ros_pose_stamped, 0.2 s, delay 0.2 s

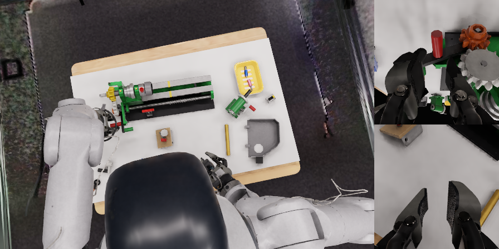R 213 -132 85, 79 36 -50, 52 -83 23, 22. L 393 172 103, 1 -25 -97, 100 -2 2, 20. Camera 155 -49 1361, 14 -3 -99, -20 -98 0
right_pose: {position: {x: 0.2127, y: -0.1315, z: 0.0850}, orientation: {x: -0.814, y: -0.293, z: -0.500, w: 0.039}}
right_gripper: {position: 0.0222}
left_pose: {position: {x: 0.3927, y: 0.1719, z: 0.1026}, orientation: {x: 0.710, y: 0.693, z: -0.083, w: 0.094}}
left_gripper: {position: 0.0201}

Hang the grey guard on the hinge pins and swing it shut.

right_pose: {position: {x: 0.1770, y: -0.1834, z: 0.0754}, orientation: {x: -0.842, y: -0.201, z: -0.500, w: 0.016}}
right_gripper: {position: 0.0214}
left_pose: {position: {x: 0.3940, y: 0.1732, z: 0.1036}, orientation: {x: 0.710, y: 0.693, z: -0.080, w: 0.094}}
left_gripper: {position: 0.0202}
